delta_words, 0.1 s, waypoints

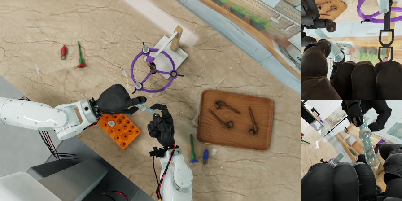R 14 1088 77, -40 -70 59, 14 -69 -71, 28, tips -30 -115 187, -11 -156 200, -24 -119 109, -11 -114 98, 0 -120 88. L -33 1055 95, 72 67 -19, 53 -34 78, 13, tips -34 141 198, -28 154 190, -32 128 106, -16 126 95, -5 130 83. Camera 1292, 0 99 11, 100 0 0

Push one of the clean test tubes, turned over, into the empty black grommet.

R right 8 down 14 near 12 tipaway 0 open 2t501499500i501501499 L up 1 near 1 tipaway 0 close 13t500500500i500500500
